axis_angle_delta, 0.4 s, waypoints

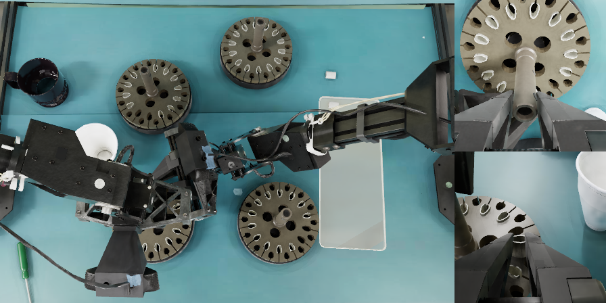R -10 129 58, -26 90 -35, 96 28 0, 8. L -56 127 109, 1 1 -100, 2 100 1, 16. Camera -157 6 797, 28 -1 -96, 0 -100 1

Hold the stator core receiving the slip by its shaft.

right position: 0.1 -0.1 1.0; rotation: 0.88 0.38 -0.28 0.8; gripper: 0.0
left position: 0.0 0.0 0.0; gripper: 0.0
